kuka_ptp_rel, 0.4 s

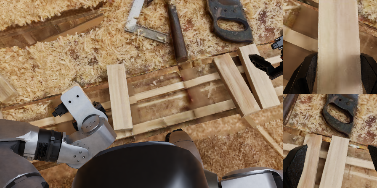R joints 2 -57 -28 -8 26 57 48, 259 -322 125, 63 23 -74, 31 -95 -3, 81. L joints -60 46 -110 -34 -105 -49 92, 202 124 32, 42 27 -87, 46 -88 -5, 49. Camera 100 -3 738, 17 -3 -99, -16 -99 0

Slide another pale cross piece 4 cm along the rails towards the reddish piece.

R: GRIP(82.0)
L: PTP_REL {A1 0.96, A2 -0.51, A3 -0.45, A4 1.16, A5 0.34, A6 -0.27, A7 -1.05}
L: GRIP(69.9)
